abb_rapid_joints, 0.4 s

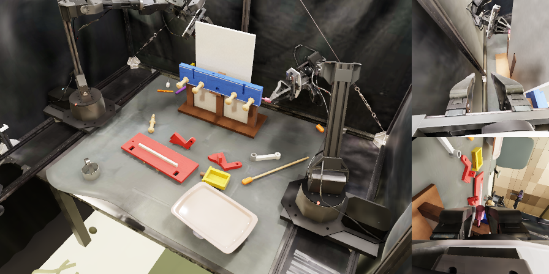R joints -69 34 -8 48 115 125, 267 -203 162, -85 38 -36, -39 -2 92, 14. L joints 57 2 5 -52 45 86, 367 93 290, 23 -82 -52, -96 -9 -27, 34. Camera -682 -461 855, 64 36 -68, 49 -87 0
T_ROB_R: MoveAbsJ [-69.3,34.0,-8.1,48.2,115.3,125.1], vmax, fine, tool0;
T_ROB_R: g_MoveTo 13.8;
T_ROB_L: MoveAbsJ [57.0,1.9,5.1,-52.5,44.9,86.0], vmax, fine, tool0;
T_ROB_L: g_MoveTo 33.6;

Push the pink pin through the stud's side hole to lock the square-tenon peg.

T_ROB_R: MoveAbsJ [-68.8,34.3,-8.7,48.7,115.0,125.3], vmax, fine, tool0;
T_ROB_R: g_MoveTo 0.0;
T_ROB_L: g_MoveTo 33.9;
